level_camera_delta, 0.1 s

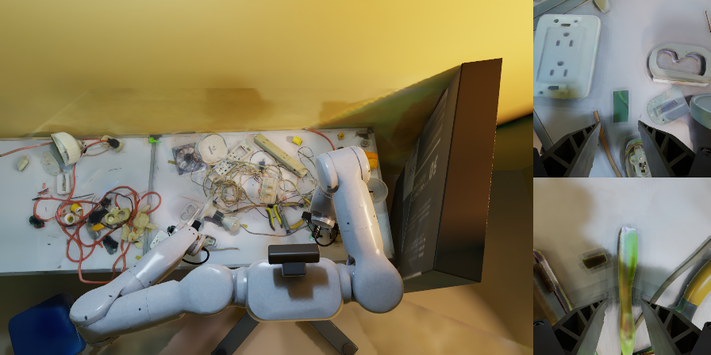R 184 1324 225, 0 100 0, -93 0 37, 30. L -316 1273 162, -23 97 12, 47 0 88, 35. Camera 1341, -1 95 31, 100 2 0

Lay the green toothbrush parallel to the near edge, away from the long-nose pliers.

R500503499500500500470 L500500500500500500501
